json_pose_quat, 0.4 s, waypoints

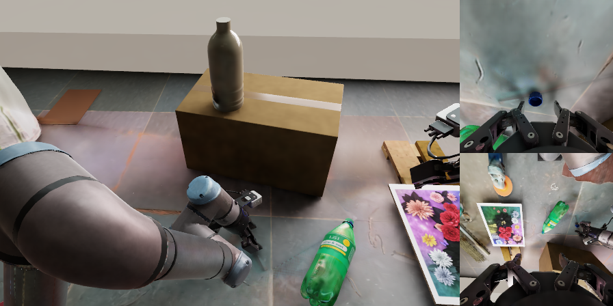R 370 -358 426, 47 -2 -88, 2 100 -1, 88. L 497 -28 19, 10 -45 -88, 98 21 1, 70. Camera -8 -3 866, 72 6 -69, 3 -100 -5
{"right": {"position": [0.370, -0.358, 0.426], "rotation": [0.244, 0.010, 0.970, -0.009], "gripper": 0.088}, "left": {"position": [0.497, -0.028, 0.019], "rotation": [0.188, 0.613, 0.753, -0.148], "gripper": 0.070}}

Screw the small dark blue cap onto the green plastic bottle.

{"left": {"position": [0.485, -0.013, 0.024], "rotation": [0.302, 0.560, 0.734, -0.236], "gripper": 0.069}}
